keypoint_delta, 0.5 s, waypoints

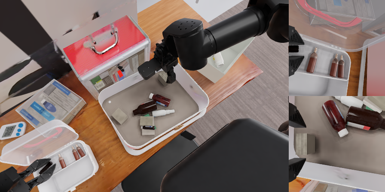R 90 692 353, 6 100 5, -60 -1 80, 68. L -376 707 -36, 24 85 47, 73 16 -67, 24. Camera 821, 0 94 34, 100 0 0

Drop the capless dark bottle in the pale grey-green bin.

R478499444411474417442497444 L500500500503500497497499503
